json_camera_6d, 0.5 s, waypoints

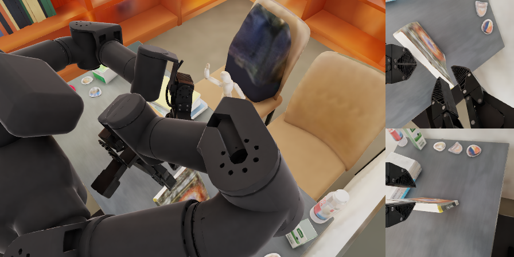R -74 146 762, 32 60 73, -75 -30 58, 26. L -54 107 825, -12 89 45, -98 -3 -20, 0. Camera 981, 0 -55 -83
{"right": {"position": [-0.074, 0.146, 0.762], "rotation": [-0.572, 0.740, -0.352, -0.753, -0.305, 0.583], "gripper": 0.026}, "left": {"position": [-0.054, 0.107, 0.825], "rotation": [0.162, 0.461, -0.873, -0.980, -0.032, -0.198], "gripper": 0.000}}

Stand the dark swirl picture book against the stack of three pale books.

{"right": {"position": [-0.081, 0.158, 0.793], "rotation": [-0.574, 0.736, -0.360, -0.755, -0.305, 0.581], "gripper": 0.056}, "left": {"position": [-0.054, 0.107, 0.829], "rotation": [0.169, 0.463, -0.870, -0.979, -0.027, -0.204], "gripper": 0.000}}
